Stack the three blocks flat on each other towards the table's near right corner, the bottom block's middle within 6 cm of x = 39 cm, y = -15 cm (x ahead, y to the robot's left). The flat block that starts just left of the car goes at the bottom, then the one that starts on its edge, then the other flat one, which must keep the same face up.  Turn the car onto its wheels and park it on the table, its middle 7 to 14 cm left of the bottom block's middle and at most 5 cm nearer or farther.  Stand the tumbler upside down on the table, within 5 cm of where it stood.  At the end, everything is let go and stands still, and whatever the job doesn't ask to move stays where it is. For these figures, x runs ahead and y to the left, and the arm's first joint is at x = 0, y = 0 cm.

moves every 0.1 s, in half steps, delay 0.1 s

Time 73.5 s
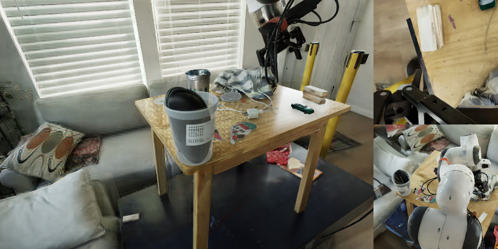C528 R586542420550587503414550492088e630462329

R448484484559498486500
R448488484559494490500
R446488482560490494500
R446490482558486498500
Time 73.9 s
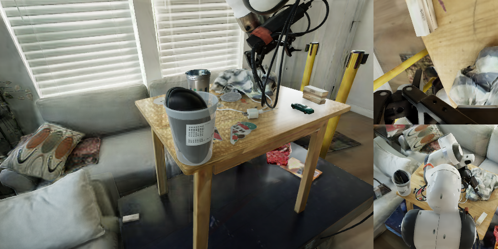C528 R577539419556579525418557503088e628462326

R448492482559484502500
R447492480557482506500
R447494480555478508500
R445496480554474512500
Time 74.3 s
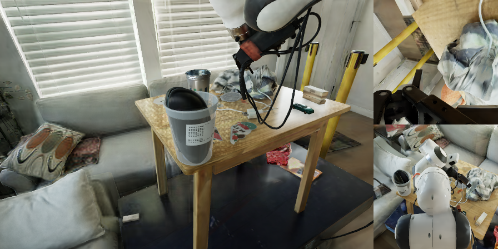C528 R565537418553567553417554514088e628461321

R445498478550472515500
R445500478546470519500
R445502476545466521500
R443504476539464524500
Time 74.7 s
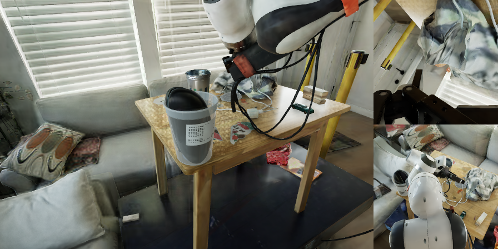C528 R555536417541556572412545514088e629461317

R445506474535460526500
R445508474531458527500
R445510472527456529500
R444516470521456528500
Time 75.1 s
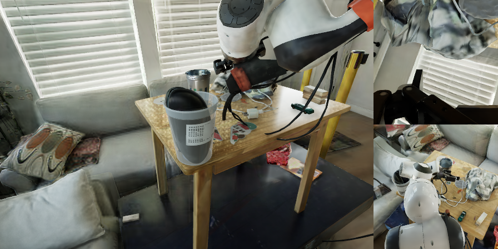C528 R541536415515544589405530501088e632460313

R444520468515454529500
R444526470509452529500
R445528474503452528500
R451534477497454525500
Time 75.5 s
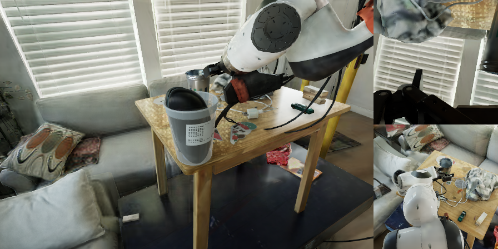C528 R528538412486536592403516479088e633460312

R457536478494458521500
R468536479492464517500
R476542484491474513500
R483546490491480509500
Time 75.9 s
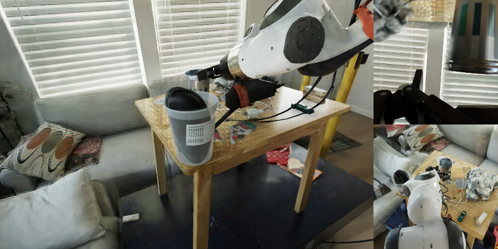C528 R520540411465534587408506461088e633460313

R487548493490486505500
R489544495492488503500
R490538497492490503500
R490534499492490503500
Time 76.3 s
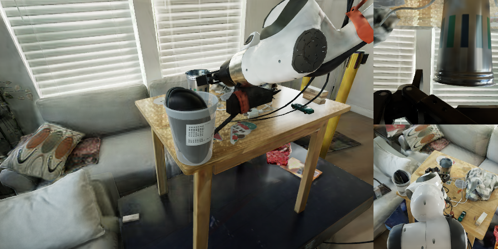C528 R518544410459533585410504456088e632460316

R490532499492490503500
R490532499492490503500
R494528499492492501500
R498524496492494501500
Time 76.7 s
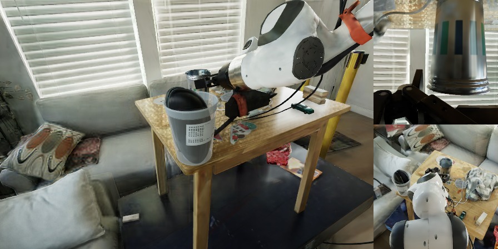C528 R516546411456533584412502453088e631460318

R502520496492496499500
R504518496492496499500
R506516495492496499500
R508516495492496499500
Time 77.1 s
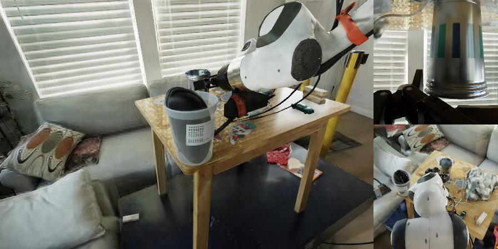C528 R515547411455534583412501452088e630461319

R506514497494498499500
R506508497
R502504496
R500502496
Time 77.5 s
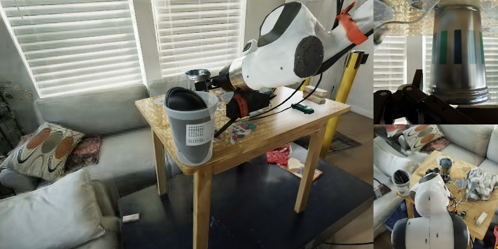C528 R516549411455536581413500451088e630461319

R500502496
hold
hold
hold
hold
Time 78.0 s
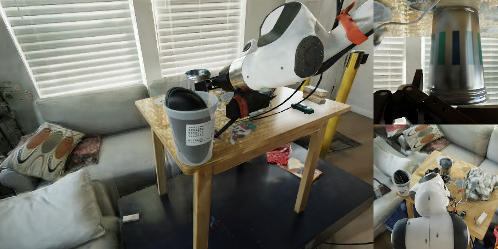C528 R516549410454536581413500451088e630461319

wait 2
R488510523
R473518547
R471516547
R464518554
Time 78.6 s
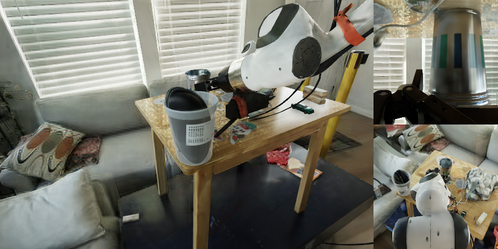C528 R515550413455537581413501451088e628461322

R462520556
R463516552
R465514550
R470510541
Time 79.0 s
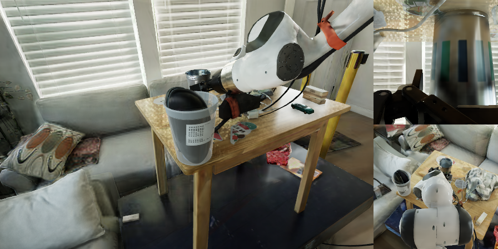C528 R512554419455538581413500451088e625463328

R476506537
R481502528
R484500522
R488496517
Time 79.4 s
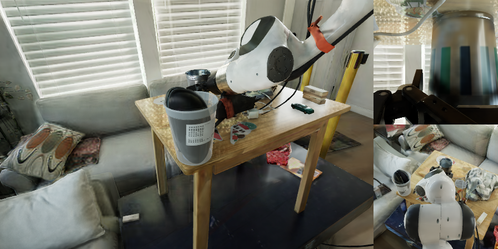C528 R509555422455538581413500451088e623464332

R491494513
R493494513
R495494513
R495494511
